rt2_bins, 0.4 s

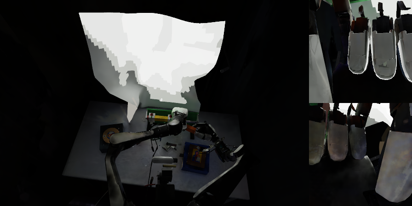R 406 -221 242, 11 62 78, -97 -12 23, 32, tips 44 98 69, 47 40 77, 26 76 7, 41 75 -8, 54 72 -21. L 445 -157 239, -14 -72 -68, 99 -8 -12, 20, tips 48 -92 64, 45 -45 69, 25 -71 7, 30 -78 -18, 50 -69 -22. Camera -93 22 1288, 56 0 -83, -2 -100 -2

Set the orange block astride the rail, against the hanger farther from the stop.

0 126 128 130 129 125 131 94 127 135 129 128 123 129 128 128 128 128 128 128 128 128 128 129 128 129 128 128 130 255 128 128 128 128 128 128 128 128 128 128 128 128 128 128 128
